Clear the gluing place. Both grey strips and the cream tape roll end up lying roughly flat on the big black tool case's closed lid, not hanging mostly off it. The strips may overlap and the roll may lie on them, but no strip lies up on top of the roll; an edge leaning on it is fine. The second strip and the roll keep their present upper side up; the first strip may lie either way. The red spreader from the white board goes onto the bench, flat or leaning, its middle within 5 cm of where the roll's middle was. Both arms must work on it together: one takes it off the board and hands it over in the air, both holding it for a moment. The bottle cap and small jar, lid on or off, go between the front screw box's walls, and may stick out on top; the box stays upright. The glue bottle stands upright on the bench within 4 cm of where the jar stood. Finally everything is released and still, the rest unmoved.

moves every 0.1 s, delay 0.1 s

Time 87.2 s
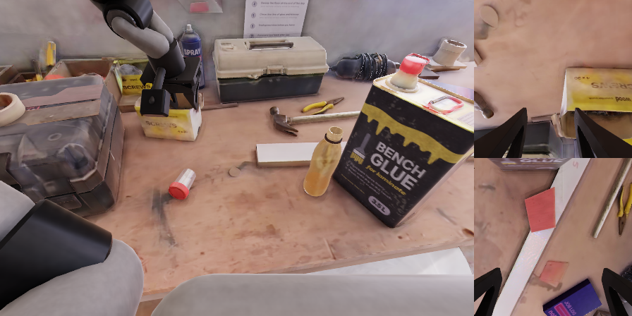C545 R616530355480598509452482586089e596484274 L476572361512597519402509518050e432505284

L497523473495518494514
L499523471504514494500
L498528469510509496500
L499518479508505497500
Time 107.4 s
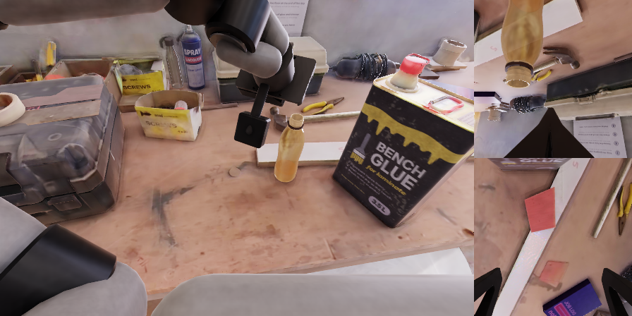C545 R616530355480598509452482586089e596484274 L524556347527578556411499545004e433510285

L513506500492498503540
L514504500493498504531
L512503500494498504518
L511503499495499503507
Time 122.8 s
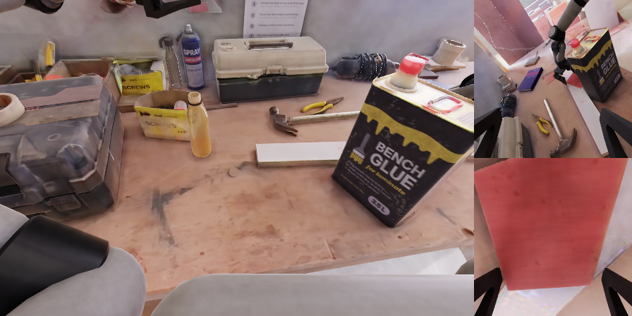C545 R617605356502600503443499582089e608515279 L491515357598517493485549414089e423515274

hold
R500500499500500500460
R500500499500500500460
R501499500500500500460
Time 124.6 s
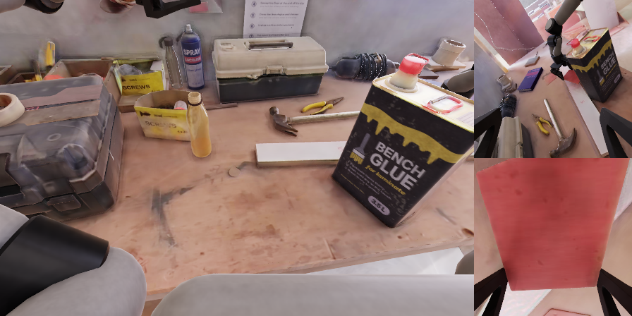C545 R617596356502600503443498582078e608511277 L491515357598517493485549414089e423515274

hold
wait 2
R493489506500502506490
R488478512500504513490
R479468525501507516490
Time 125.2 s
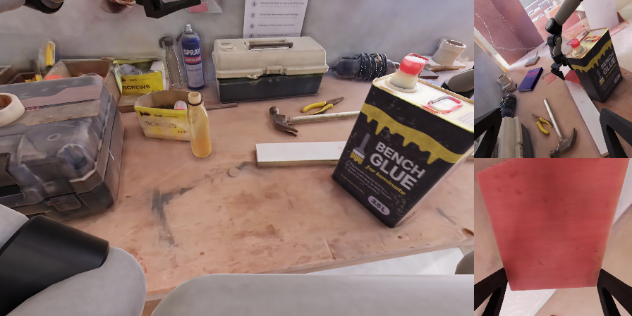C545 R615594356494600502445496583078e607512277 L491515357598517493485549414089e423515274

R467467531501507517490
R457468530501505517490
R457469526501506516490
R456469520500507516490
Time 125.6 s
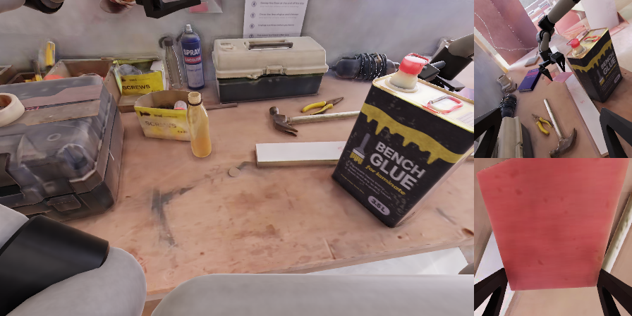C545 R601580367470595505456481588078e605515281 L491515357598517493485549414089e423515274

R454466517501507515490e501498498
R452464510502506515490e505493491
R450463505502506516490
R453462501502507516490
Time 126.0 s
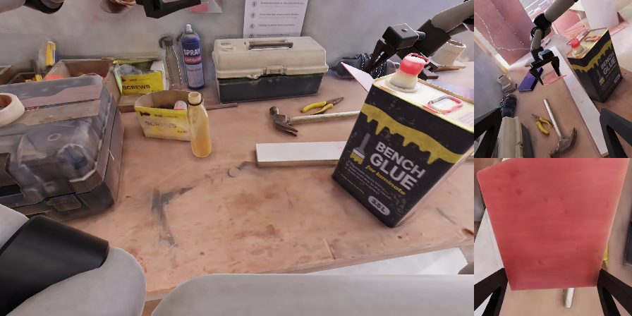C545 R582568373450586509469473591078e605514281 L491515357598517493485549414089e423515274

R450459499503506515490
R449458495504505514490
R450459493504505514490
R451461490504505514490e509495483
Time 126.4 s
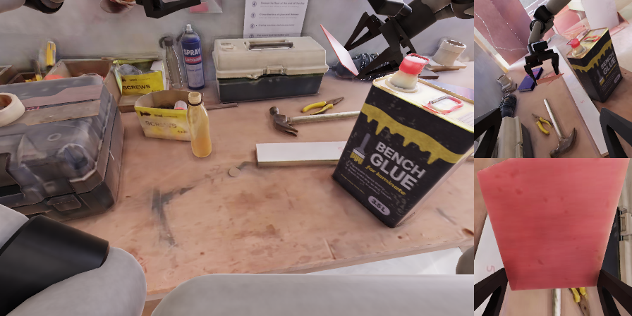C545 R564552379434574516483465592078e608506283 L492513365598517493485549414089e425513282

R452462488504505514490e509498485
R452463487504504514490
R452466487503504513490
R457471488503502510490
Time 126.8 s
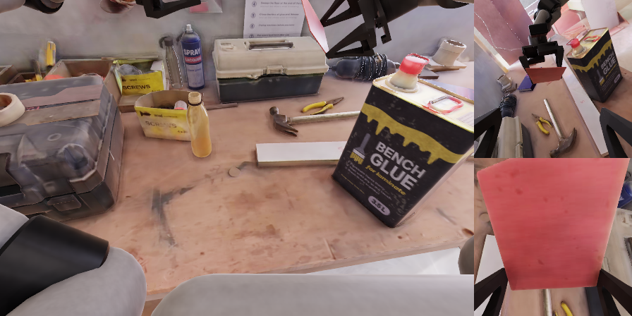C545 R544538374422558523496460591078e611504278 L492513365598517493485549414089e425513282

R465476490503501508490
R471480493502502508490
R479487495501502505490
R477487495502501505490
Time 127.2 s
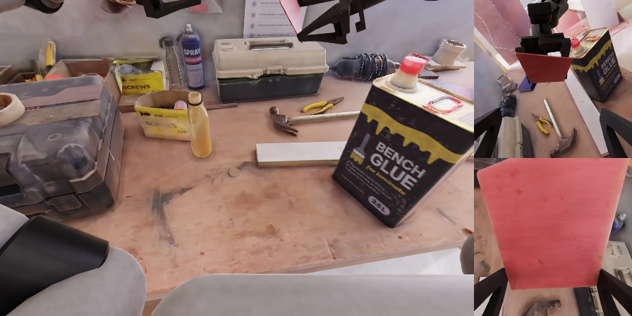C545 R530529370416547526503457590078e610502277 L492513365598517493485549414089e425513282

R472484494503501507490
R465483491503500507490
R476489494502500505490
R475490496502500506490e495501506
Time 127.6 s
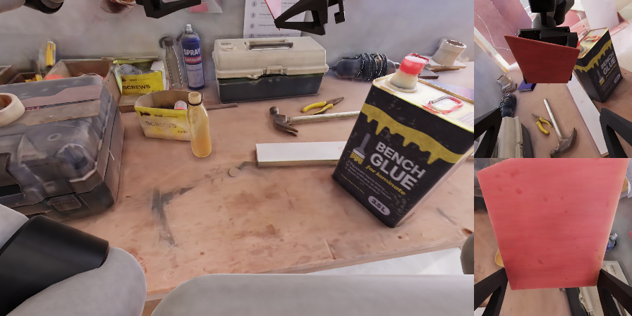C545 R519523368412539528508454589078e608500277 L492513365598517493485549414089e425513282

R472488497502500507490
R471489496502499507490
R478492498502500506490
R486495499501500504490
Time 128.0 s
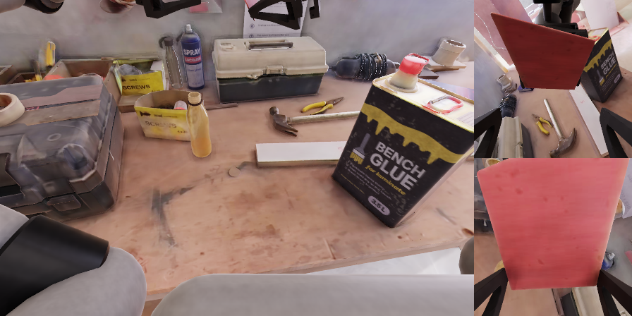C545 R507520358409530528512453587078e604502271 L491515357598517493485549414089e423515274

R488496500501500504490
R487496501502499504490
R487497501502499504490
R491497502501499504490
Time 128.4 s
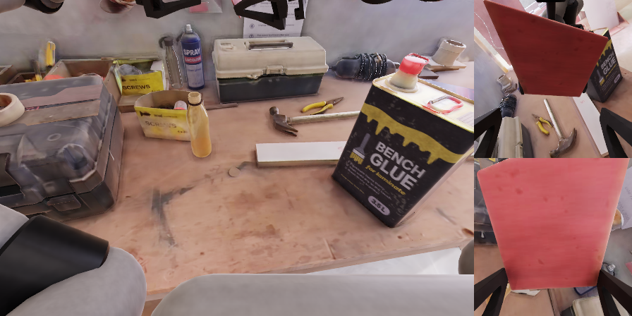C545 R502520357407524527513452587078e602502274 L491515357598517493485549414089e423515274

R492496502501499504490
R492495502501500503490
R491495502502500503490
R492495501502499503490
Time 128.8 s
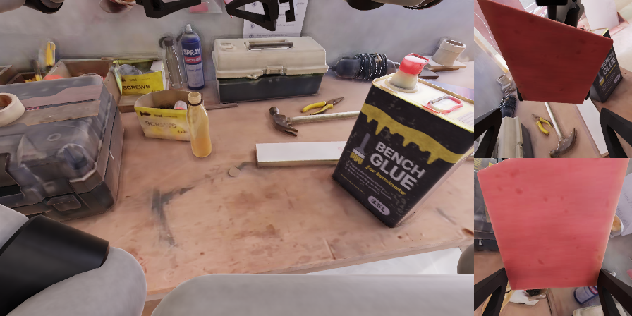C545 R499519357406520526514452586078e601502276 L491515357598517493485549414089e423515274

R495497502
R498498502
R499496501
R499496501
